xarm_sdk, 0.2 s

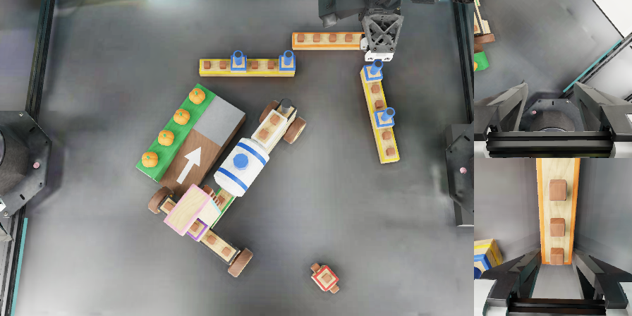R 279 -242 15, 3 0 -100, 100 0 3, 31. L -165 297 291, -15 -15 -98, -72 70 0, 49. Camera -167 -22 774, 25 5 -97, 3 -100 -4
right.set_servo_cartesian([278.7, -242.0, 15.2, 178.1, 0.0, 90.2])
right.set_gripper_position(430)
left.set_servo_cartesian([-164.8, 297.1, 290.9, -180.0, -12.2, -134.1])
left.set_gripper_position(689)

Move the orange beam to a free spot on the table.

right.set_servo_cartesian([277.7, -242.4, 13.9, 178.1, 0.0, 90.2])
right.set_gripper_position(636)
left.set_servo_cartesian([-164.6, 297.0, 290.9, -180.0, -12.2, -134.0])
left.set_gripper_position(691)
